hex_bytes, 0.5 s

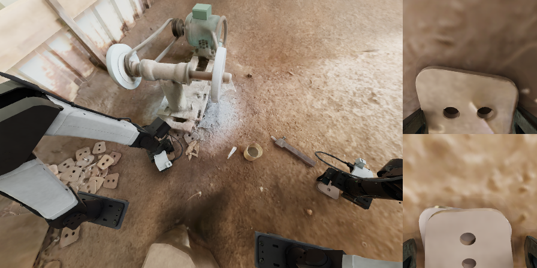R 478 581 8, 4 100 4, 76 0 -65, 89. L -232 589 162, 4 100 1, -87 4 -49, 69. Camera 601, -8 91 41, 100 9 0

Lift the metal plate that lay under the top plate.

7D873C6A88D880B7DF0008397CC6AB87F8977907EA
